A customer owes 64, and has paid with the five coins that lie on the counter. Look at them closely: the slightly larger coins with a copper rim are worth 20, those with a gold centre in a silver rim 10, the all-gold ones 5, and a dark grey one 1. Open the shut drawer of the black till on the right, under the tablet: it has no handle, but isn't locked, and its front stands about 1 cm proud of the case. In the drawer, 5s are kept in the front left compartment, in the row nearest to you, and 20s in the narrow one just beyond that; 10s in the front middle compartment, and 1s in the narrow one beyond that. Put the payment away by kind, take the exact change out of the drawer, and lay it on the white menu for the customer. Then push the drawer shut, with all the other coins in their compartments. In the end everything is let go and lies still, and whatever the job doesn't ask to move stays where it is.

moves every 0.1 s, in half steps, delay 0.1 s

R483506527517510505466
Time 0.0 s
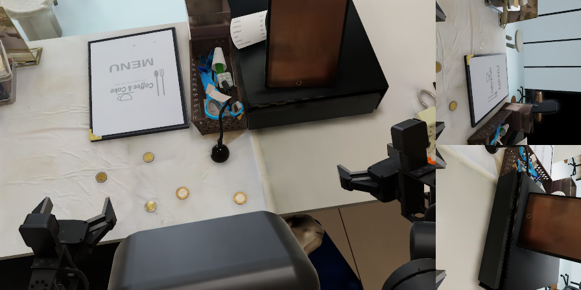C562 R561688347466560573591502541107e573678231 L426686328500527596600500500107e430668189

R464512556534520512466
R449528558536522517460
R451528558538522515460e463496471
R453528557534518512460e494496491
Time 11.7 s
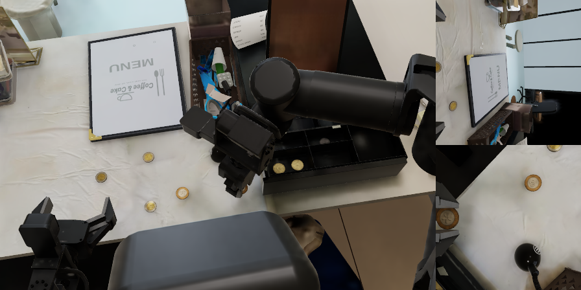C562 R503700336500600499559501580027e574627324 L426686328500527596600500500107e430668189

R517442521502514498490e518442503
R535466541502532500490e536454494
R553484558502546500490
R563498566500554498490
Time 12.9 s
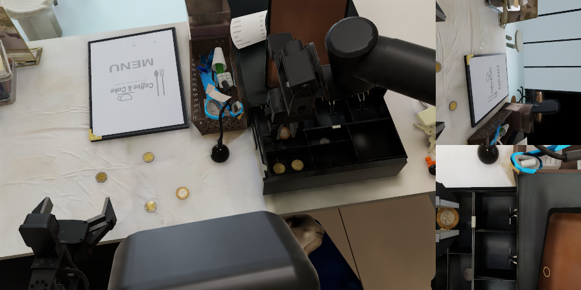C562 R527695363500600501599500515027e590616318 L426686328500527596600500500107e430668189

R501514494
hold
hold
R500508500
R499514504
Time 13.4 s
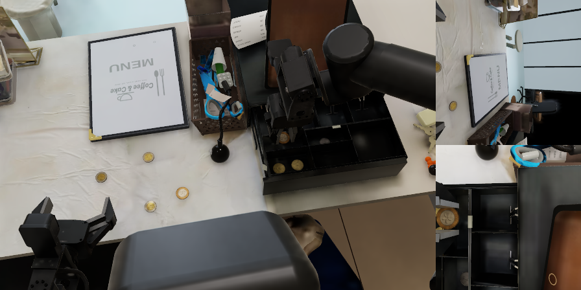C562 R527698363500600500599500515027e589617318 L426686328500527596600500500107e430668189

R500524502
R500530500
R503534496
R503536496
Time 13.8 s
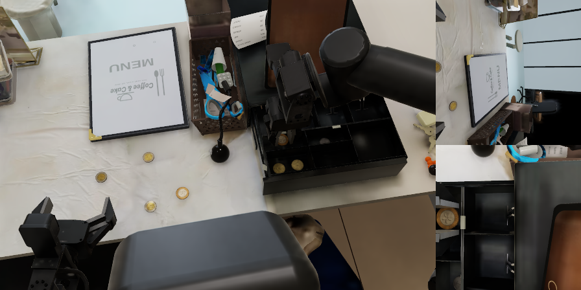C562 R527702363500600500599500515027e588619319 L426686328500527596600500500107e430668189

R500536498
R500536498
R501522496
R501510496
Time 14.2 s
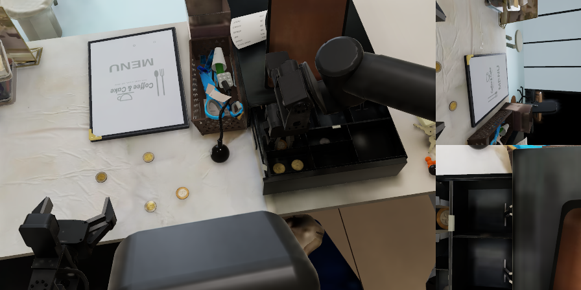C562 R527708363500600500599500515027e587622319 L426686328500527596600500500107e430668189

hold
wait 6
R502500500500500500514
R502500500500500500512
R500498500500500500510
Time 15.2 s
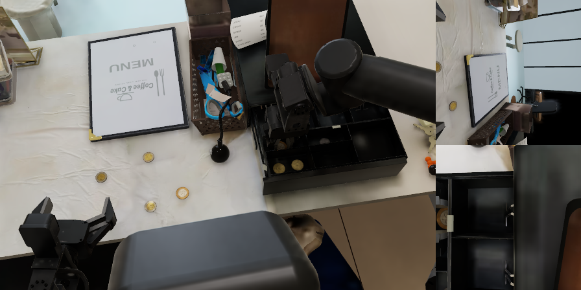C562 R527709363500600500599500515032e587622319 L426686328500527596600500500107e430668189

hold
R500476500
R500454500
R501438504
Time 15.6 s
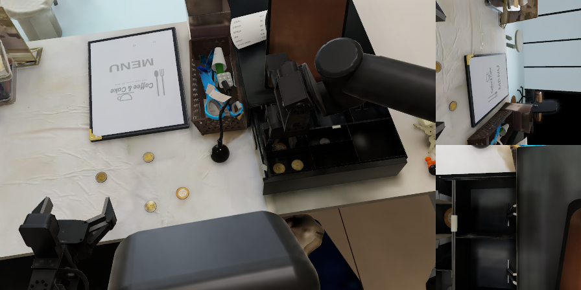C562 R527707362500600499599500515038e587621319 L426686328500527596600500500107e430668189

R499436504
R491434503
R486434500504500501500
R446454484508500501500
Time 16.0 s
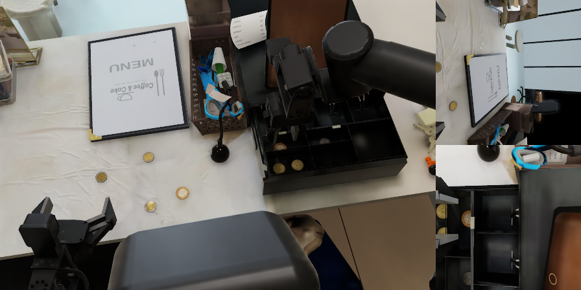C562 R526695362500600499599500515038e588617319 L426686328500527596600500500107e430668189

R410476468510500502500
R385492451508496503500
R383498449508496503500
R383500449508496501500
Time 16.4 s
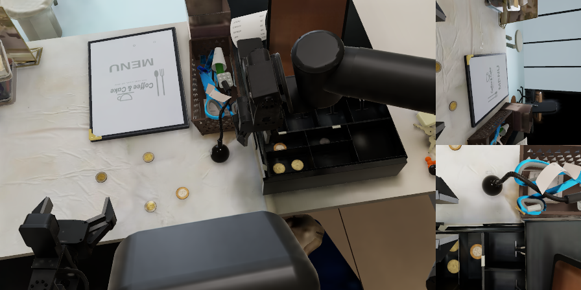C562 R508690356499600506599500514038e583616322 L426686328500527596600500500107e430668189

R383500449508496501500
R387506451508498501500
R393514452508498501500
R401526454506498501500
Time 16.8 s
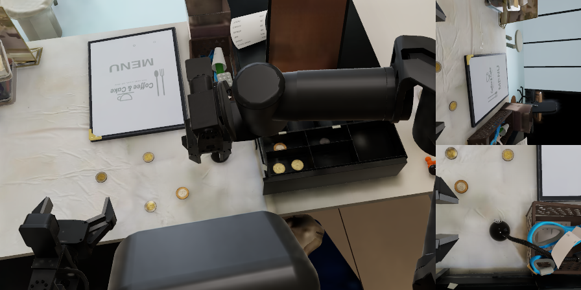C562 R485691347499599512599500514038e568620326 L426686328500527596600500500107e430668189

R406534457504498501500
R416546461
R421552464502498500500e415518499
R425558466e418518493
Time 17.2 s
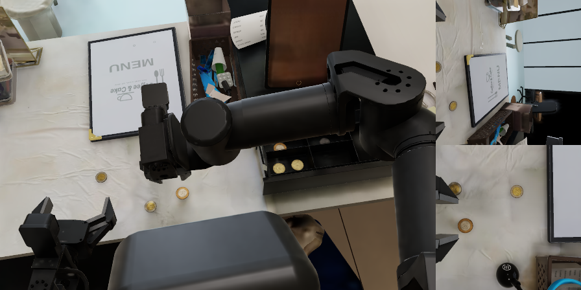C562 R466699339497599515599500515038e551625328 L426686328500527596600500500107e430668189

R428556469504500499500
R455554480
R480554486
R496532499
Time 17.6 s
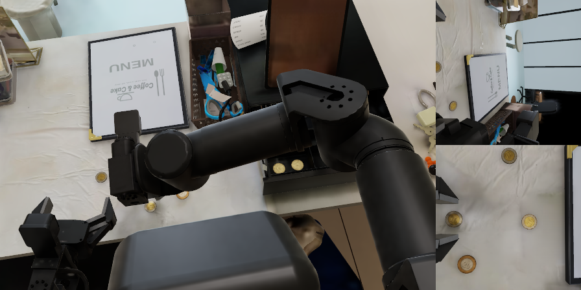C562 R453710334497598517599500515038e538630326 L426686328500527596600500500107e430668189

R498510498
hold
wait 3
R502510500
R502520498
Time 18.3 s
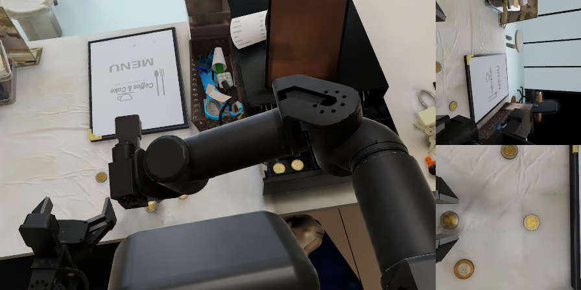C562 R453713334497598517599500515038e536632325 L426686328500527596600500500107e430668189

R505528497
R505528497
R502522498
R502516498
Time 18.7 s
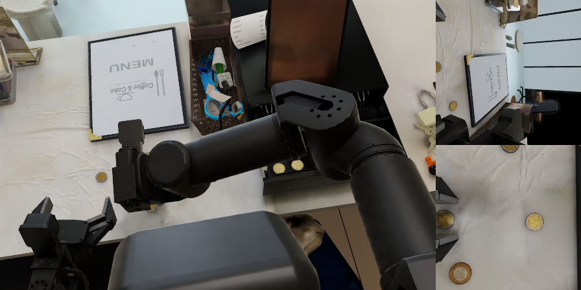C562 R453717334497598517599500514038e536633324 L426686328500527596600500500107e430668189

R500510498
R502508498
R500504498500498500489
R500504500500498500489
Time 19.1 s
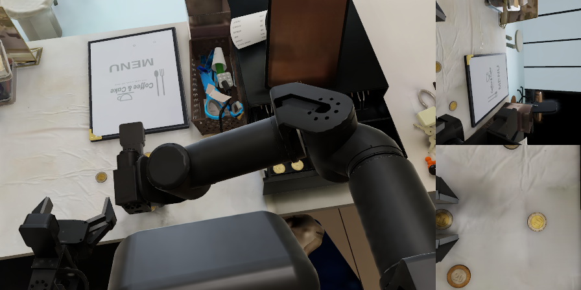C562 R454719334497598517599500515037e536634324 L426686328500527596600500500107e430668189

R500502500500500500485e503512496
R502498498500500500490e507510497
R503500496498500500474
R504500499498500500475
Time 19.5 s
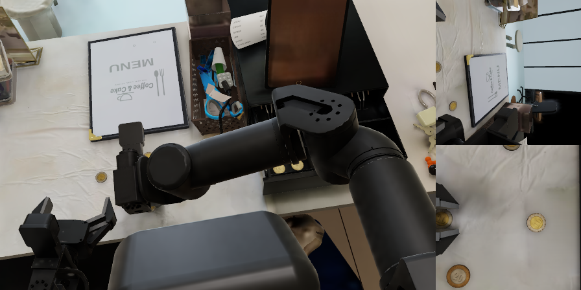C562 R454719334497598518599500515025e536635324 L426686328500527596600500500107e430668189

R502500500500500500476
R502500500500500500476
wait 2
R502502500500502500514
R502502500500502500508
R500504498500500500505
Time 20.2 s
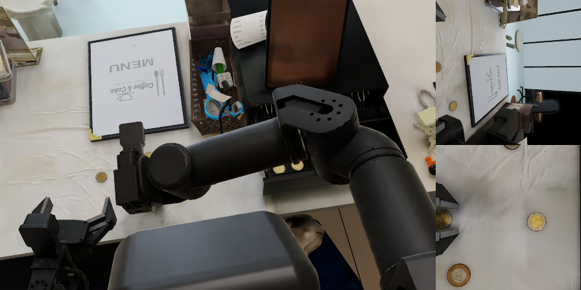C562 R454719334497598517599500515029e536635324 L426686328500527596600500500107e430668189

R500506498
R502506500500500500495
R502506498
R502506498498500500489
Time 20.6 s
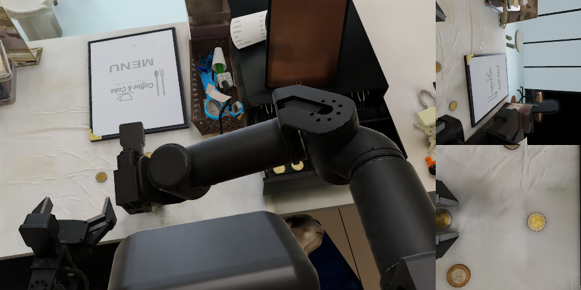C562 R454719334497598518599500515031e536636324 L426686328500527596600500500107e430668189

R502506498498500500491
R500506498500500500473
R503506496500500500475
R503506496498500500476
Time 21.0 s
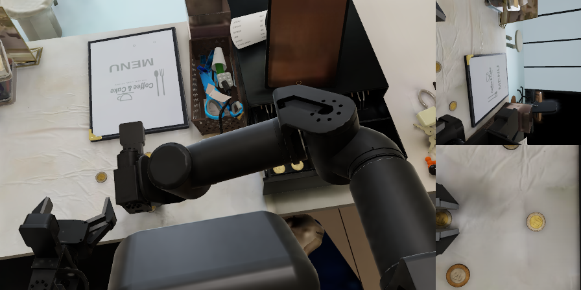C562 R454719334497598518599500515025e536636324 L426686328500527596600500500107e430668189

R503506496498500500476
R503506496498500500476
R503506496
R503506496
R503506496
R503506496
R503506496
R505484497
R505462497
R525440509
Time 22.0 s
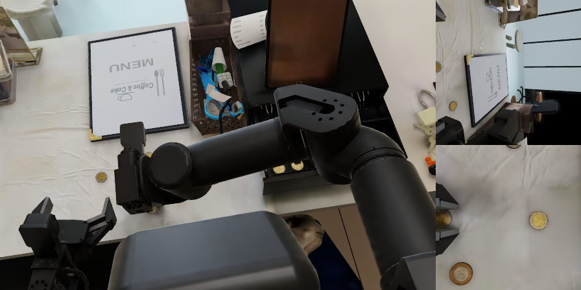C562 R454717333498599516599500515025e538635324 L426686328500527596600500500107e430668189

R546432516
R565428522
R569426521
R575428524
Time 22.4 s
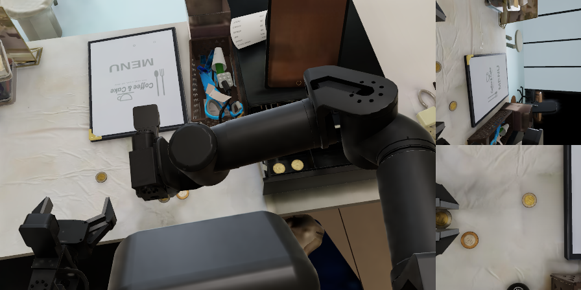C562 R465704335498599516599500515025e549628327 L426686328500527596600500500107e430668189

R577432522e581440504
R587444524e586442497
R597454527500500498490
R609472528
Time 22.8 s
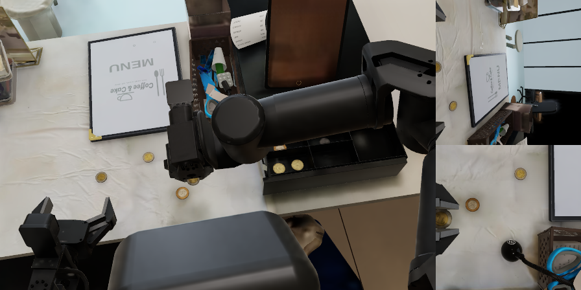C562 R482692340497599516599500515025e567618327 L426686328500527596600500500107e430668189

R612478530
R623490530
R627496531
R629498531
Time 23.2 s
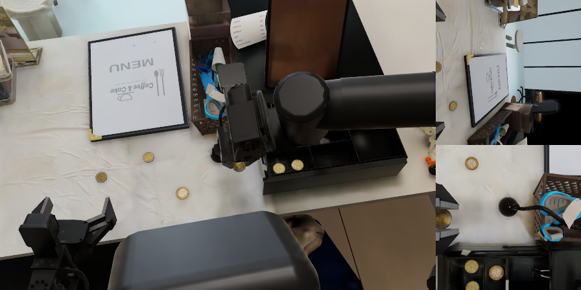C562 R505689345498599515599500515025e587614319 L426686328500527596600500500107e430668189

R627496531498500500490
R628498533
R630498535
R626498533
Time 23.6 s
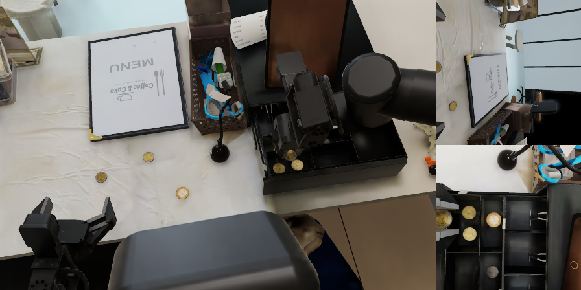C562 R531689351498599514599500517025e603611308 L426686328500527596600500500107e430668189

R622498532
R581514523
R544528514e508518487
R514542500e500524500
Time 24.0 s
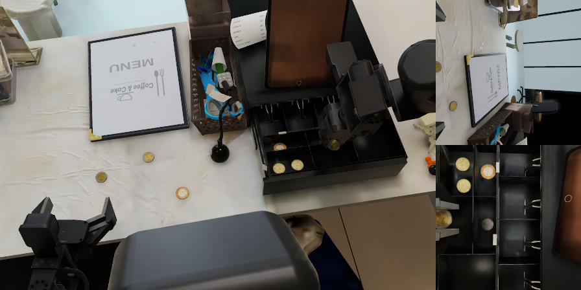C562 R551691356498599515599500516025e611611299 L426686328500527596600500500107e430668189

R507548497
R500548498
R500548498
R501548496
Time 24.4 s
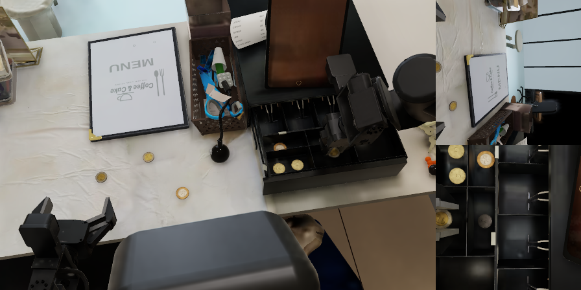C562 R553700357498599515599500516025e611615299 L426686328500527596600500500107e430668189

R501548496
R500530498
R501512496
hold
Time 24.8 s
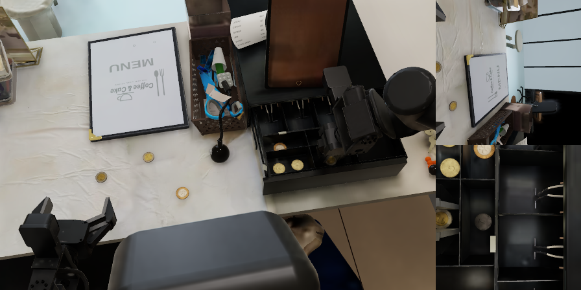C562 R553707356498599514599500516025e609617301 L426686328500527596600500500107e430668189

hold
R500500500498500500514
R500500500498500500512
R500498500500500500510
hold
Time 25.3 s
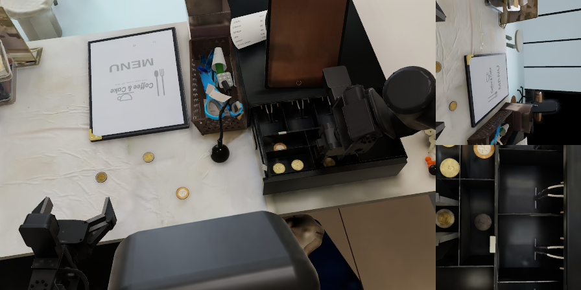C562 R552707356498599514599500515034e609617301 L426686328500527596600500500107e430668189

R500476500
R502452502
R499438506
R499438506
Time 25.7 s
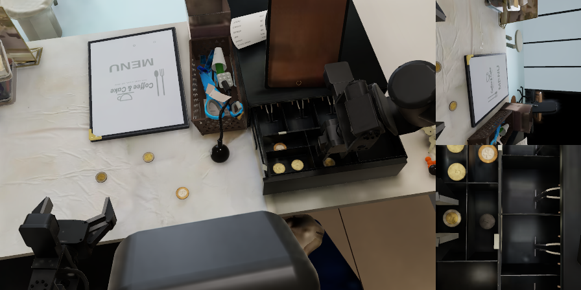C562 R553702356498599513599500515035e610615300 L426686328500527596600500500107e430668189

R484440501
R469442501500500500500
R426464491498500500500
R389486484496500499500
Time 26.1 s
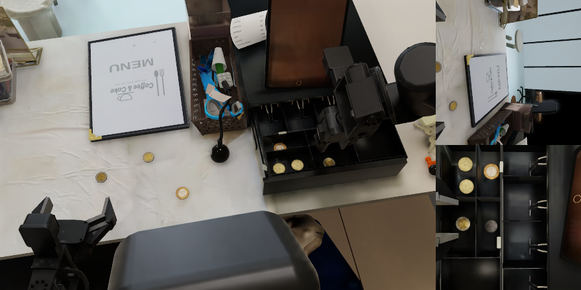C562 R548691355499599512599500514035e609613301 L426686328500527596600500500107e430668189

R371498471492496501500
R375502470492496499500e435524559
R377502472494498499500e427526558
R371502471492498501500
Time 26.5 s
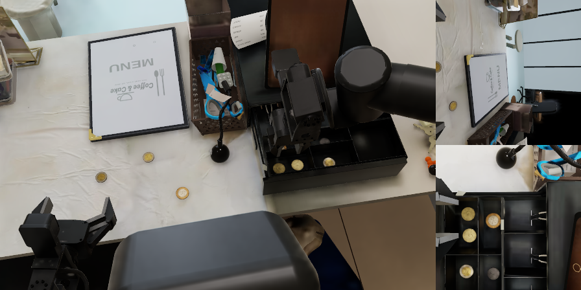C562 R524690351500600508599499514035e597615313 L426686328500527596600500500107e430668189

R381508473494498501500
R387516476496498499500
R396528477494500499505
R398536478494498499505
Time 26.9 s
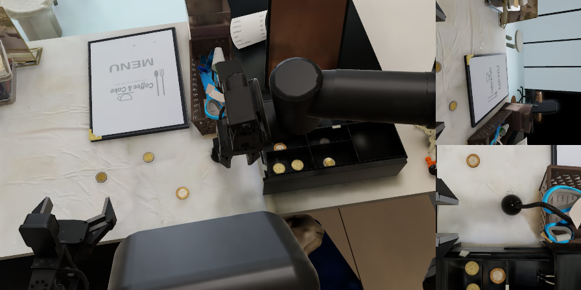C562 R499692345500600504599500515036e580619323 L426686328500527596600500500107e430668189

R408546480
R414554479496500499500
R420560480
R422562482
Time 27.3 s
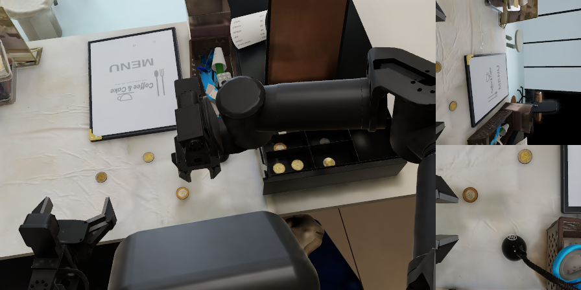C562 R480702342500600501599500515040e563625327 L426686328500527596600500500107e430668189

R450558487
R477554492
R496532497
R499512496
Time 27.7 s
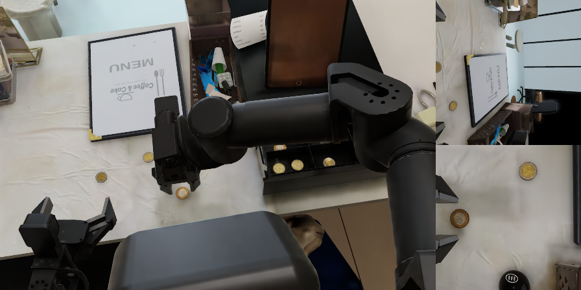C562 R471712340500600501599500515040e552631327 L426686328500527596600500500107e430668189

hold
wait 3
R500512502
R502522502
R502528498
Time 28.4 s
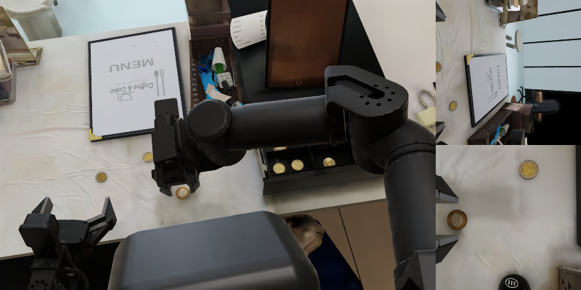C562 R471714340500600501599500515040e551632326 L426686328500527596600500500107e430668189

R502526498
R502520498
R502514500
R500508500
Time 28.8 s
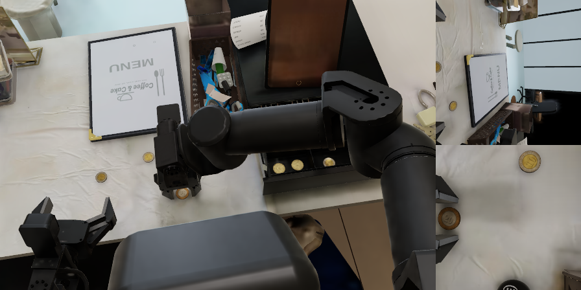C562 R471719340500600501599500515040e550634326 L426686328500527596600500500107e430668189

R500506498
R500504498498500500490
R500504498498500500490
R498502498498500500485
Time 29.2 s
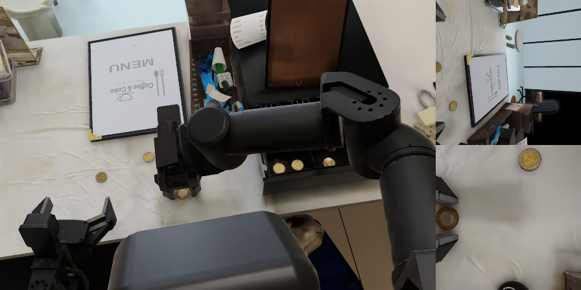C562 R471720340500600501599500515036e550634326 L426686328500527596600500500107e430668189

R500500498500498500490
R500500498500498500470
R502500498500498500472
R502500498500500500473
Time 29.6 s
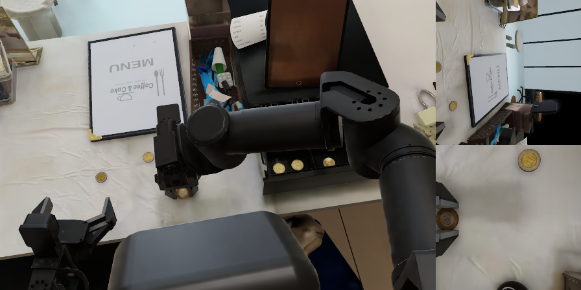C562 R471719340500600500599500515028e550634326 L426686328500527596600500500107e430668189

R502500498500500500473
R502500498500500500473
hold
hold
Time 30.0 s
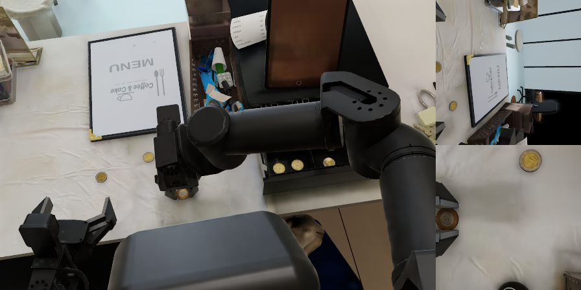C562 R471719340500600500599500515028e550634326 L426686328500527596600500500107e430668189

hold
R502502500500500500514
R502502500500500500508
R502504500500500500505
R500506500
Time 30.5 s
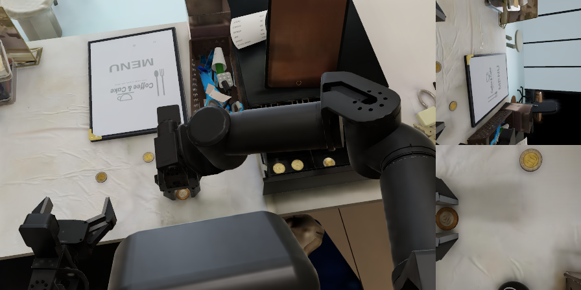C562 R471720340500600500599500515035e550634326 L426686328500527596600500500107e430668189

R500506500500500500495
R500506500500500500495
R500504500500500500489
R500504498498500500490
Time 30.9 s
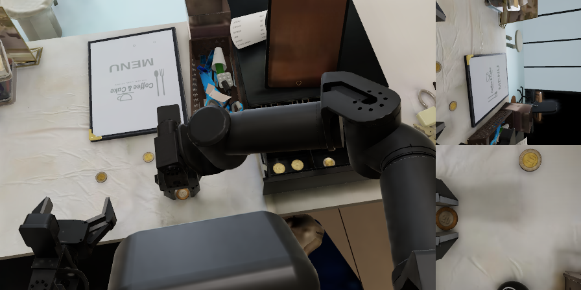C562 R471720340500600501599500515032e550634326 L426686328500527596600500500107e430668189

R501500496498500500469
R500502498500500500472
R500502498500500500473
R500502498500500500473
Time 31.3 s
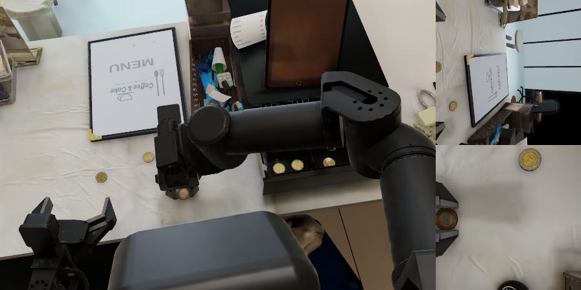C562 R472719340500600500599500515028e550634326 L426686328500527596600500500107e430668189

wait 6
R502480498
R504460499
R520438514
R536428525
